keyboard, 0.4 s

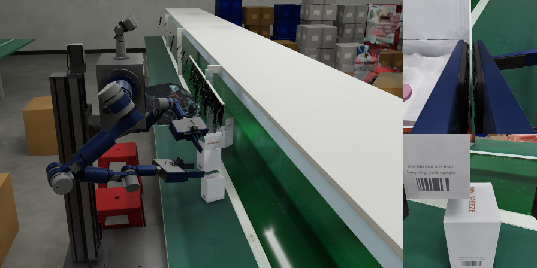R -22 750 1612, 87 20 46, 47 0 -88, 86. L -1 670 1653, 42 43 -80, -88 -2 -47, 2. Camera 902, 0 34 94, 100 0 0

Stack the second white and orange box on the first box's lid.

R> x1 L> r4 s5 x2
